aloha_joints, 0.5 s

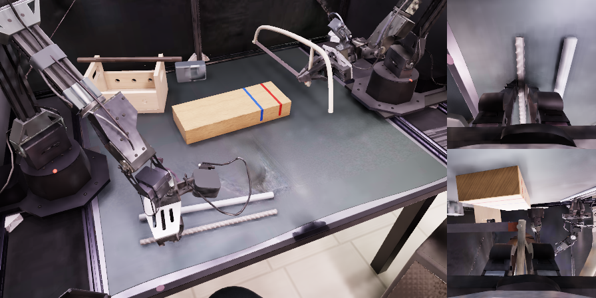R joints -13 -19 84 -10 -52 10, 44 -177 124, 9 97 -23, -99 11 8, 2. L joints -52 3 44 7 35 -52, -229 265 13, -3 -15 -99, 99 -15 -1, 9. Camera -619 305 596, 68 -26 -68, -36 -93 -1
[-0.910, 0.053, 0.773, 0.130, 0.617, -0.903, 0.17, -0.232, -0.325, 1.470, -0.179, -0.909, 0.176, 0.03]

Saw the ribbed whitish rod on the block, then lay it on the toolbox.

[-0.775, -0.142, 0.723, 0.093, 0.860, -0.734, 0.00, -0.232, -0.325, 1.470, -0.179, -0.909, 0.176, 0.00]
